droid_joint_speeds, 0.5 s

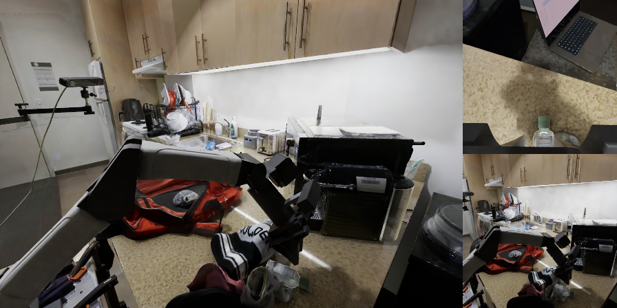R joints -21 140 125 -43 33 42, 510 -263 86, 23 -66 -71, -95 -31 -1, 40. Camera 161 -434 471, 63 70 -33, 74 -67 -3

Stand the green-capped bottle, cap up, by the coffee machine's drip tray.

[-0.01, -0.01, -0.02, 0.02, -0.02, 0.00, 0.46]
